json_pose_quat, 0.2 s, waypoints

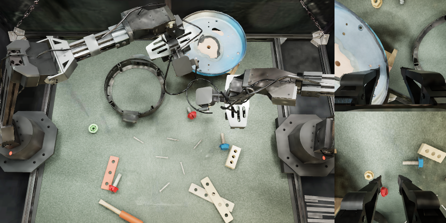R 78 -198 124, 1 -1 -100, -100 0 -1, 27. L 262 -30 142, 8 -17 -98, -38 91 -18, 35. Camera -181 -7 887, 32 0 -95, 2 -100 0
{"right": {"position": [0.078, -0.198, 0.124], "rotation": [0.002, 0.706, -0.708, 0.007], "gripper": 0.027}, "left": {"position": [0.262, -0.030, 0.142], "rotation": [0.021, -0.195, 0.977, -0.090], "gripper": 0.035}}

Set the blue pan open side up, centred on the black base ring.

{"right": {"gripper": 0.026}, "left": {"position": [0.262, -0.029, 0.123], "rotation": [0.017, -0.195, 0.978, -0.078]}}
